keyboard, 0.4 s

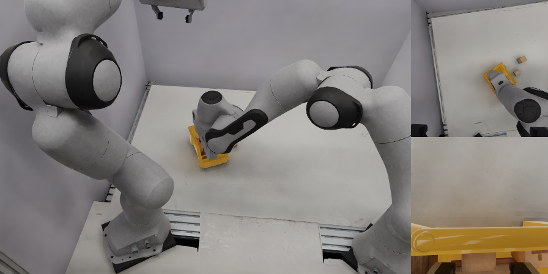R -13 939 807, -11 99 11, -32 -14 94, 40. L -96 431 876, 0 100 0, 97 -1 -26, 78. Camera 993, 0 74 67, 100 0 0

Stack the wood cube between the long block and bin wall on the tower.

R> a3 f7 w1 z3
